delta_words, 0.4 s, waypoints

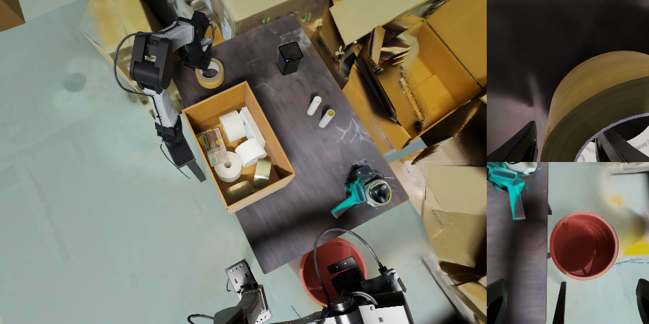R 283 745 -118, 42 88 20, 45 -1 -89, 98. L -174 1014 645, 0 100 4, 96 1 -27, 45. Camera 1047, 0 97 24, 100 0 0

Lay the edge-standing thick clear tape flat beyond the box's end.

R right 0 L right 27 up 129 near 6 tipaway 13 cw 15 tipright 5 open 1
